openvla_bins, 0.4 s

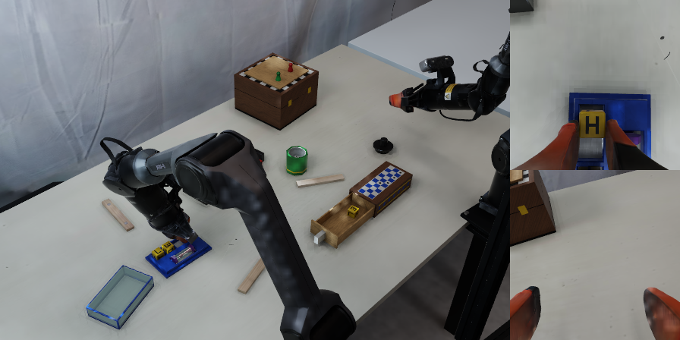R 361 -174 1425, -56 -9 82, 82 -19 54, 71. L -144 122 1176, 32 53 78, 69 43 -58, 17. Camera 870, 0 -78 -63

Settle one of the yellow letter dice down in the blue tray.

128 128 128 128 128 128 182 128 129 129 128 128 128 4
